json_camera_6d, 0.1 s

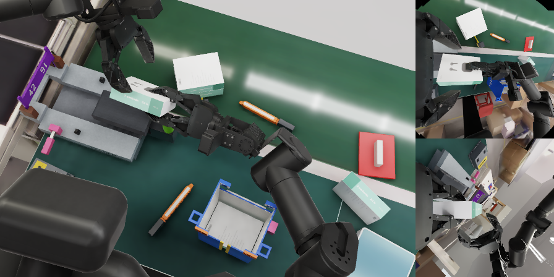R -131 -94 1059, -92 -36 17, 28 -89 -35, 36. L -148 -125 1034, 32 73 60, -36 68 -64, 108. Camera 1200, 0 -34 -94
{"right": {"position": [-0.131, -0.094, 1.059], "rotation": [-0.278, 0.273, -0.921, 0.282, -0.893, -0.350], "gripper": 0.036}, "left": {"position": [-0.148, -0.125, 1.034], "rotation": [0.875, 0.007, -0.484, -0.359, 0.679, -0.640], "gripper": 0.108}}

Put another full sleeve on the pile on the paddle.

{"right": {"position": [-0.133, -0.097, 1.057], "rotation": [-0.227, 0.131, -0.965, 0.297, -0.934, -0.197], "gripper": 0.031}, "left": {"position": [-0.155, -0.131, 1.033], "rotation": [0.856, 0.054, -0.514, -0.359, 0.778, -0.516], "gripper": 0.108}}
